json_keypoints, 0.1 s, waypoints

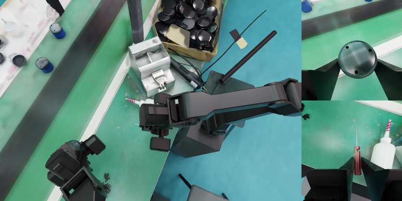R 201 -126 103, 35 13 -93, 34 -94 -1, 11. L 418 68 80, 62 -27 -74, -39 -92 1, 55. Camera 151 1 783, 14 -29 -95, -91 -42 0
{"right": {"points": [159.3, -142.3, 214.9, 195.6, -111.4, 103.6, 206.2, -140.9, 103.3]}, "left": {"points": [342.8, 100.1, 167.9, 403.0, 33.4, 80.0, 432.0, 102.4, 79.4]}}

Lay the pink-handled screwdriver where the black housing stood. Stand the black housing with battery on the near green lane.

{"right": {"points": [199.5, -50.5, 168.0, 234.2, -15.9, 57.6, 246.7, -38.6, 57.5]}, "left": {"points": [421.6, 126.9, 146.2, 488.4, 68.3, 58.4, 509.8, 134.2, 58.1]}}
